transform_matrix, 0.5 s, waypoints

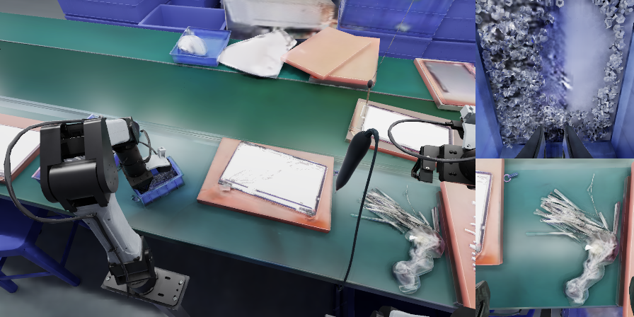R 274 -320 303, 45 0 -89, 2 -100 0, 98. L 253 406 31, -2 0 -100, -65 -76 2, 15. Camera -121 3 719, 63 16 -76, 24 -97 0
right matrix: 0.892 0.016 0.451 0.274 0.017 -1.000 0.003 -0.320 0.451 0.005 -0.892 0.303; gripper: 0.098
left matrix: 0.758 -0.651 -0.022 0.253 -0.652 -0.759 -0.003 0.406 -0.015 0.016 -1.000 0.031; gripper: 0.015

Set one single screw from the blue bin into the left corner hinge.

left matrix: 0.759 -0.651 -0.015 0.255 -0.651 -0.759 0.000 0.407 -0.011 0.010 -1.000 0.029; gripper: 0.014
